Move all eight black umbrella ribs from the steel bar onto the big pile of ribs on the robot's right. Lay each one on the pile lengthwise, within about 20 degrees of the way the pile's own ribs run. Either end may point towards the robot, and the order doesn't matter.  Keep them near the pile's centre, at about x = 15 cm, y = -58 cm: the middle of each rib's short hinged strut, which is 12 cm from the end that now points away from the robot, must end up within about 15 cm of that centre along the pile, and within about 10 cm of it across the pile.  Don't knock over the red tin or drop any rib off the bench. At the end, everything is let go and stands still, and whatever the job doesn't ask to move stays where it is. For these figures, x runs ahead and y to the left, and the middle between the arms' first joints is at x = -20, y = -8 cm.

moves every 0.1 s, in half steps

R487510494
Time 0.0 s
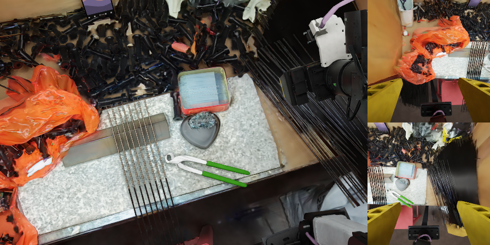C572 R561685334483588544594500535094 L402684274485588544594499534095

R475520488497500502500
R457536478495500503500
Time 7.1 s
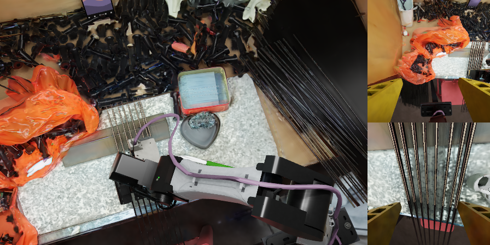C572 R479757295474595516592519534094 L402684274485588544594499534095

R496516498506506477500
R507512503511508469500
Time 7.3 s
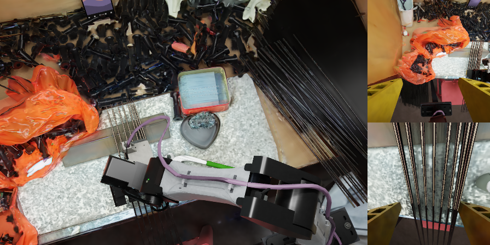C572 R476758294477596516593516534094 L402684274485588544594499534095

R516512506511510469500
R524512508511510469500
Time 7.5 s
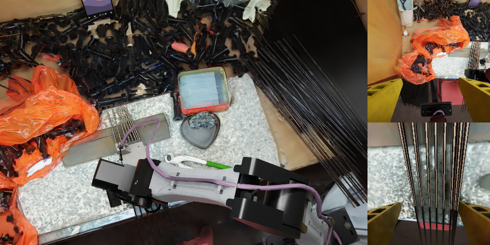C572 R474759294484597519594509533094 L402684274485588544594499534095

R530510509510508475500
R530506509507506481500
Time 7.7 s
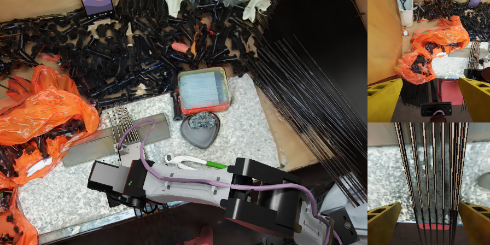C572 R475760294488597520595505531094 L402684274485588544594499534095

R530504509507504486500
R524504508505502489500
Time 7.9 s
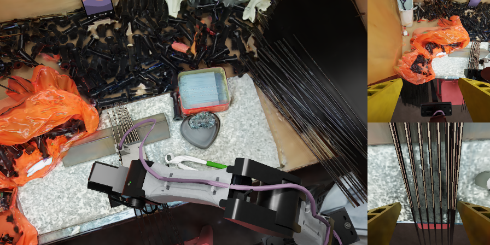C572 R476760294490597520595503531094 L402684274485588544594499534095

R522504507506502491500
R520502508506502491500
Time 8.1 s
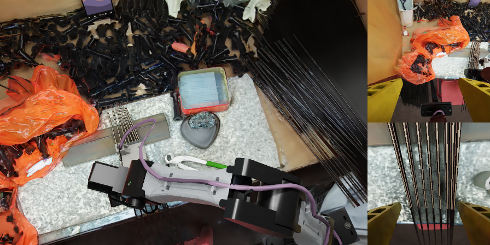C572 R476760295490597521595503531094 L402684274485588544594499534095

R519502507504502492500
R515504505503500493500
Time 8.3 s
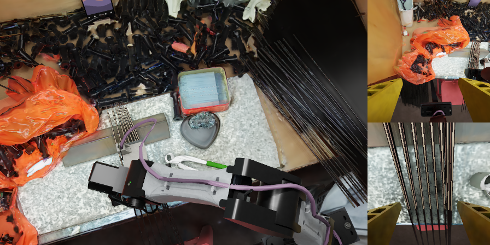C572 R477760295492597522595501530094 L402684274485588544594499534095

R508504502
R506504501
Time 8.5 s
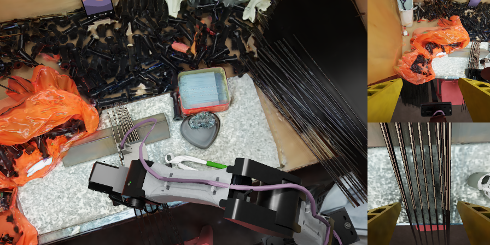C572 R477760296493597523595500530094 L402684274485588544594499534095

R504502499
R502502499
R502502499
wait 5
R502502499500500500494
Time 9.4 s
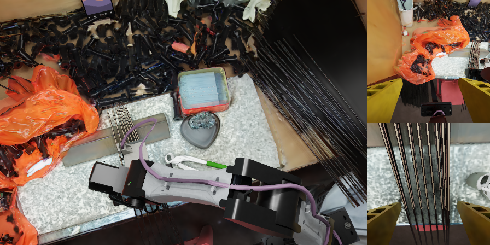C572 R478760296493597523595499530094 L402684274485588544594499534095

R502502499500500500494
R502502499500500500488
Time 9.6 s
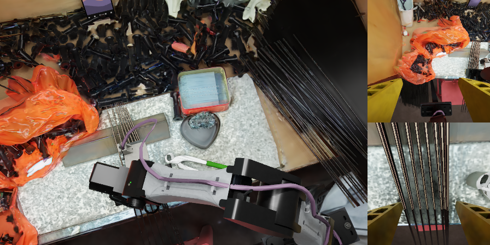C572 R478760295494597523595499530089 L402684274485588544594499534095

R500500500498500501488
R497500499498500501488
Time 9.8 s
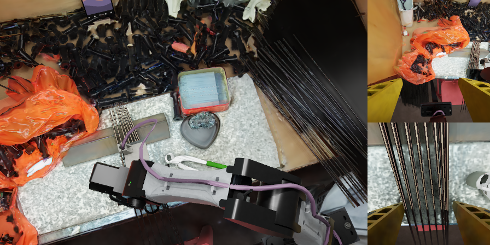C572 R478760295494597523595499530078 L402684274485588544594499534095

R497500499498500501488
R499500498498500501488
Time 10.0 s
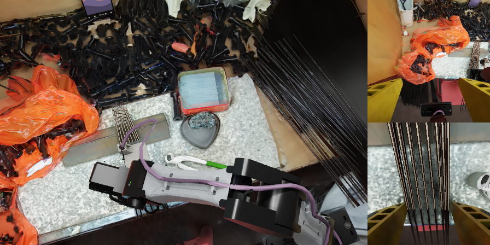C572 R478760295493597523595499530069 L402684274485588544594499534095

R500500500500500500488
R500500500500500500488
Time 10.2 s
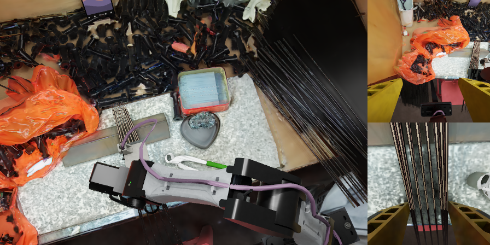C572 R478760295494597523595499530060 L402684274485588544594499534095

R500500500500500500488
R500500500498500501488
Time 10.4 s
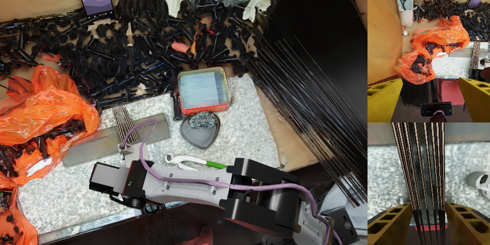C572 R478760295494597523595499530051 L402684274485588544594499534095

R500500500498500501488
R499500498498500501488
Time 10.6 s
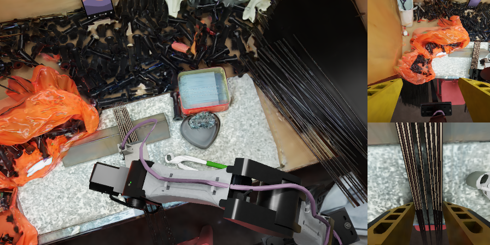C572 R478760295494597523595499530042 L402684274485588544594499534095

R498500497500500500488
R499500498500500500488
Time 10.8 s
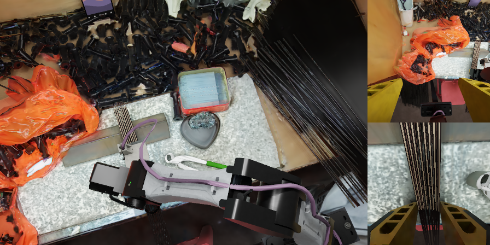C572 R478760295494597523595499530034 L402684274485588544594499534095

R500500500500500500488
R500500500500500500488
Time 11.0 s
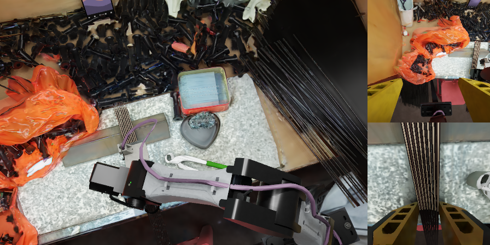C572 R478760295494597523595499530032 L402684274485588544594499534095

R500500500500500500488
R500500500500500500494
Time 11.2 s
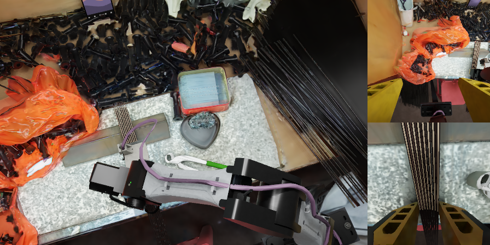C572 R478760295494597523595499530031 L402684274485588544594499534095

R500500500500500500494
R500500500500500500494
